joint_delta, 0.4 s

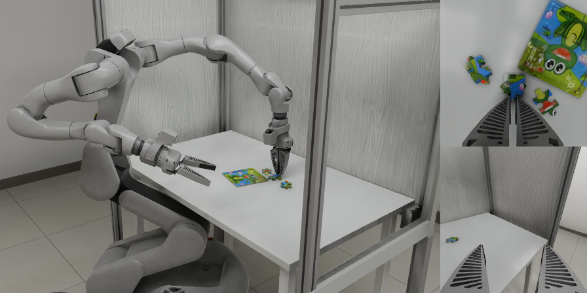R joints -143 5 9 -167 4 -23 6, 361 -270 187, 94 -2 -34, -2 -100 1, 119. L joints -32 20 139 -64 -31 -4 -55, 602 173 21, 4 -1 -100, -83 56 -4, 11. Camera 548 -1704 814, -10 93 -34, 99 11 0

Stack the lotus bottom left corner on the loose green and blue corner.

L496502500494502502500511
